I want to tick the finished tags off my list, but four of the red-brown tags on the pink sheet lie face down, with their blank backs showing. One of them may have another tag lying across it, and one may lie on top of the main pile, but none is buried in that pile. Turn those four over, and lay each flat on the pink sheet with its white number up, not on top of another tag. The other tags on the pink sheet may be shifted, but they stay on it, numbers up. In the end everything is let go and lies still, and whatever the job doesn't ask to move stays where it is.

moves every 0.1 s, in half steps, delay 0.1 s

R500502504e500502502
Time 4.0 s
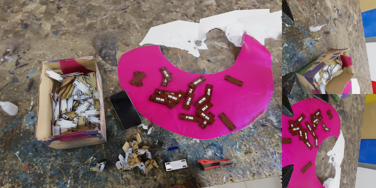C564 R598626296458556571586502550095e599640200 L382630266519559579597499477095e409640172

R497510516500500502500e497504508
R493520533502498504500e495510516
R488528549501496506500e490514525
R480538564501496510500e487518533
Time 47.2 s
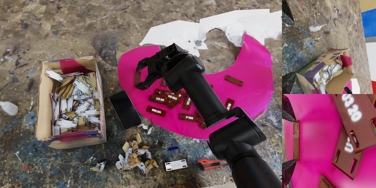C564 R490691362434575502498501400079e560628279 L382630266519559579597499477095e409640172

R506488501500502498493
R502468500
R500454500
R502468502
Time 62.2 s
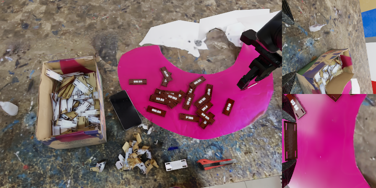C564 R612679345506599488588500547079e586573289 L382630266519559579597499477095e409640172

R506508482473474484490
R503508484474474482490
R504508482476476480490
R501510484478474480490e471536507
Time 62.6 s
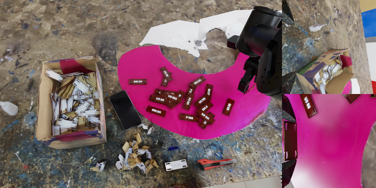C564 R614680342522594472578500562079e576580294 L382630266519559579597499477095e409640172

R501510484478474480490e478534504
R490516479477478484490
R498514478478476480490
R500512482480474476490
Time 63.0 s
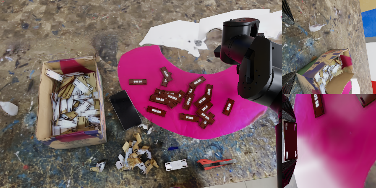C564 R615680339541584465566499575079e570586295 L382630266519559579597499477095e409640172

R500512482480474476490
R500518482484478478490e486530499
R502524480488484483490e496532496
R492540479492496497490
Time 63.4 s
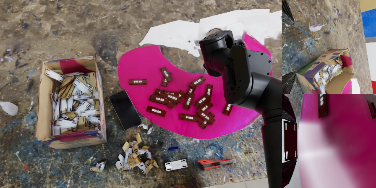C564 R617682337561571465551498586079e565590295 L382630266519559579597499477095e409640172

R499536488
R496522496
R494516495
R496512498
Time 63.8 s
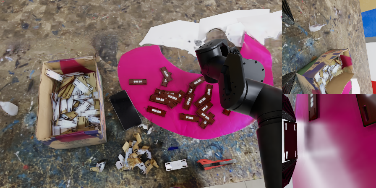C564 R617687336562570464551499586079e564596294 L382630266519559579597499477095e409640172

R496510498498500500517e506514497
R496506498498500500517e508510497
R497508492500502502514
R499504494500502500507
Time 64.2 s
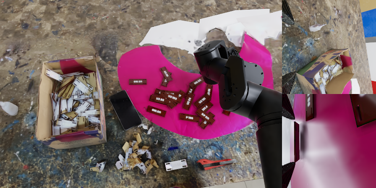C564 R616688336562570464550500587090e565598294 L382630266519559579597499477095e409640172

hold
hold
R498502498
hold
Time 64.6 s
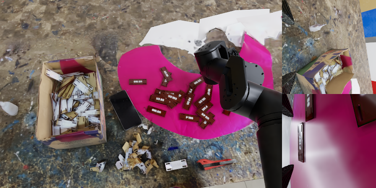C564 R616688335562570464551500586095e565597294 L382630266519559579597499477095e409640172

R498484498
R500464498
R509444495505500507500
R513436487511500515500
R516414477514500523500
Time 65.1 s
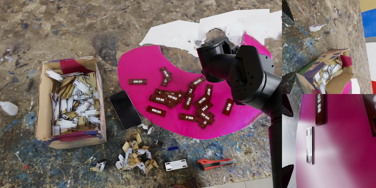C564 R617682333560572465550500587095e570586294 L382630266519559579597499477095e409640172

R517398471518502528500
R514406473518502526500
R514422481514502521500
R509458489509502513500
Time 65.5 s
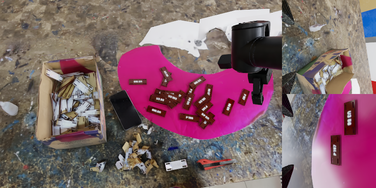C564 R620666327548583472550500587095e589562286 L382630266519559579597499477095e409640172

R504482500506502505500
hold
hold
hold
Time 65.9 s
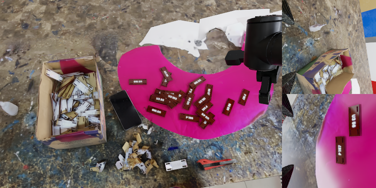C564 R620662326544586474551500586095e594557282 L382630266519559579597499477095e409640172

hold
hold
hold
hold
